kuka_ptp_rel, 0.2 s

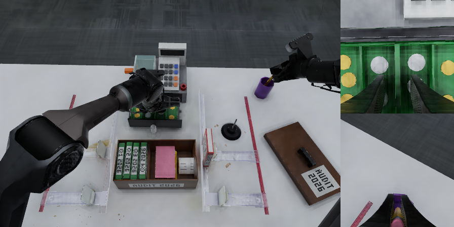R joints -23 126 -93 56 48 -89, 532 -375 133, 58 38 -72, 53 -85 -2, 7. L joints -36 131 -105 12 50 -45, 443 11 50, 33 -1 -94, -3 -100 0, 27. Camera 13 -38 692, 54 0 -84, 0 -100 0

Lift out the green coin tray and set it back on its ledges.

R: PTP_REL {A1 0.03, A2 0.39, A3 0.28, A4 0.53, A5 -0.37, A6 -0.74}
R: GRIP(0.0)
L: PTP_REL {A1 -0.05, A2 0.01, A3 0.18, A4 0.05, A5 -0.15, A6 -0.10}
L: GRIP(25.9)
